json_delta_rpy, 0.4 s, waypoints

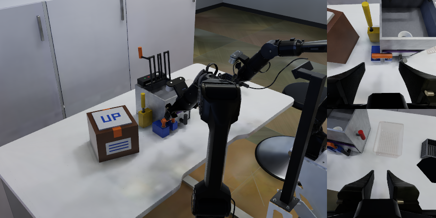R 319 -220 149, 57 12 -81, 20 -98 0, 30. L 366 52 115, 59 -1 -81, -2 -100 0, 82. Camera -366 801 762, 63 -58 -52, -68 -73 0

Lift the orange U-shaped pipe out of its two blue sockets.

{"right": {"position": {"x": 0.0, "y": 0.0, "z": 0.1}, "grip": 0.31}, "left": {"position": {"x": 32.3, "y": -3.6, "z": -44.9}, "rotation": {"roll": 0.0, "pitch": 0.2, "yaw": 0.1}}}
